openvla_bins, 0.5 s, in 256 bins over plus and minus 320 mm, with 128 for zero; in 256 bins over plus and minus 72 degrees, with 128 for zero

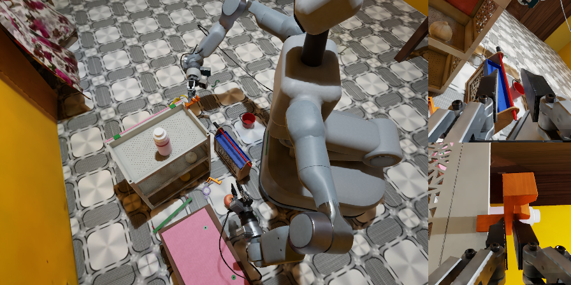R -121 -198 1184, -6 86 -51, 1 -51 -86, 8. L 90 182 1055, -27 -74 62, 71 -59 -39, 23. Camera 1366, 0 -50 -87

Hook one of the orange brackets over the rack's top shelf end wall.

128 129 131 128 128 128 0 128 128 128 128 128 128 61
